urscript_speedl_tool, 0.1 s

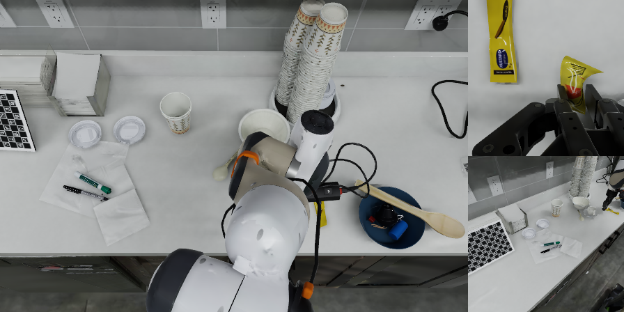R 173 1028 424, -1 100 -2, -100 -1 -9, 24. Camera 1075, 1 89 46, 100 -1 0

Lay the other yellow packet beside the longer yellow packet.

speedl(in_tool([0.076, -0.036, 0.028, 0.02, -0.05, 0.08]), a=5)
rq_move(254)
